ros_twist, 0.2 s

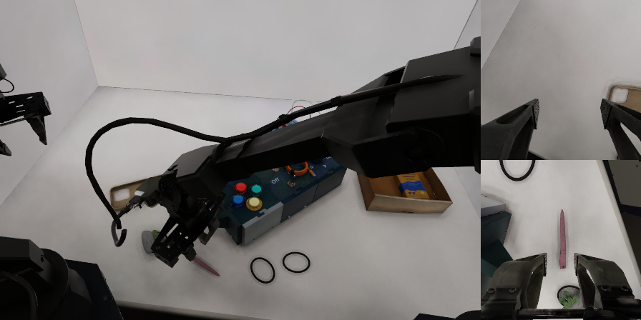R 158 111 61, 0 -1 -100, -91 43 0, 32. L 271 479 180, 14 9 -99, 57 -82 1, 59. Camera -95 -9 586, 68 10 -72, 14 -99 0

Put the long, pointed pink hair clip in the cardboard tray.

right_twist: {linear: {x: 0.000, y: -0.002, z: 0.002}, angular: {x: 0.00, y: 0.00, z: 0.00}}
right_gripper: {position: 0.032}
left_twist: {linear: {x: 0.000, y: 0.000, z: 0.000}, angular: {x: 0.00, y: 0.00, z: 0.00}}
left_gripper: {position: 0.059}
